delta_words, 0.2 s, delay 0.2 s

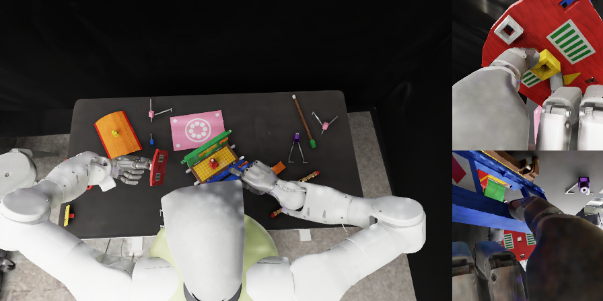R 49 1074 281, -54 78 31, 46 59 -67, 16, tips -39 -81 196, -36 -103 195, -20 -74 103, 1 -77 96, 20 -84 87. L -242 1056 308, 97 -9 -23, 14 96 25, 22, tips -44 77 198, -42 109 198, -20 74 102, 0 76 96, 18 82 86. Camera 1217, 1 94 33, 100 -1 0

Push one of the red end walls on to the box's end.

R right 0 tipaway 0 close 16t500500500i500500500m500500500 L right 2 down 8 near 18 tipnear 6 ccw 8 tipright 5 close 22i500500500m500500500
